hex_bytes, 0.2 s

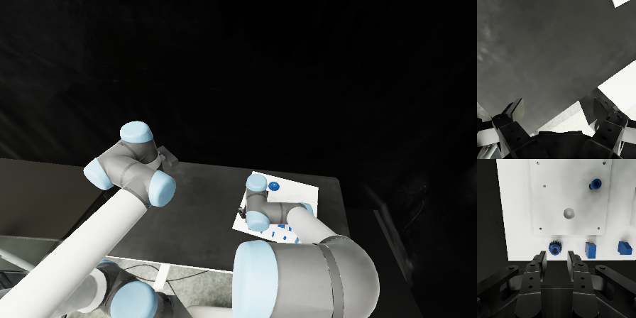R 85 895 482, 0 100 -1, 95 -1 -30, 27. L -273 657 472, 0 100 3, 71 2 -70, 85. Camera 964, 2 71 70, 100 -3 0

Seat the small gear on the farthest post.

803810872800800800AD3800800800800800800004
